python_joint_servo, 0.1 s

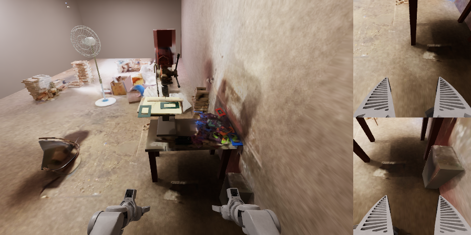R joints -67 0 1 -101 -1 -55 -1, 437 -245 -333, 50 -3 -86, -2 -100 2, 119. L joints 67 1 0 -101 0 53 0, 437 237 -335, 51 1 -86, -1 -100 -1, 119. Base. Camera 45 25 511, 84 0 -54, 0 -100 0
right.servo_j([-1.162, 0.007, 0.016, -1.770, -0.011, -0.953, -0.016])
right.gripper.move(0.119)
left.servo_j([1.168, 0.020, -0.002, -1.763, -0.001, 0.932, -0.009])
left.gripper.move(0.119)
base.move(0.000, 0.000, 0.000)

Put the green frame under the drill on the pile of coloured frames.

base.move(0.010, 0.001, 0.000)
